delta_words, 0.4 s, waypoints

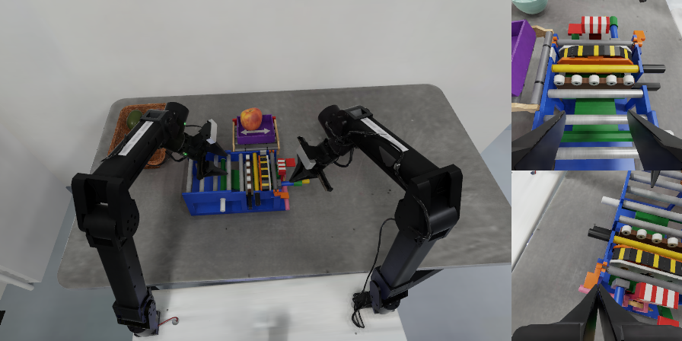R 95 685 440, -63 75 -18, -33 -5 94, 0. L -104 693 502, 71 71 4, 6 -1 -100, 61. Camera 865, -1 82 57, 100 1 0

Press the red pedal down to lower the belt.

R right 9 down 5 away 33 tipaway 17 ccw 7 tipright 6 L right 0 tipaway 0 close 1
